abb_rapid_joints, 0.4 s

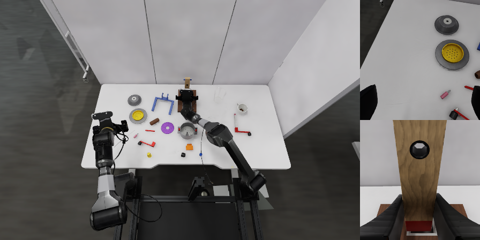R joints 40 158 -120 75 -39 -59, 599 8 60, 97 1 -25, 0 -100 -1, 30. L joints 14 48 -43 1 46 -1, 239 372 249, 65 19 -74, 26 -96 -2, 99. Camera -151 46 1043, 47 0 -88, 2 -100 1
T_ROB_R: MoveAbsJ [39.6,157.8,-120.1,74.9,-39.5,-59.3], vmax, fine, tool0;
T_ROB_R: g_MoveTo 29.7;
T_ROB_L: MoveAbsJ [13.9,48.2,-43.0,1.0,45.6,-0.8], vmax, fine, tool0;
T_ROB_L: g_MoveTo 99.4;

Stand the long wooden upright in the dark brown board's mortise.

T_ROB_R: MoveAbsJ [38.6,156.5,-121.9,85.1,-36.1,-69.7], vmax, fine, tool0;
T_ROB_R: g_MoveTo 0.0;
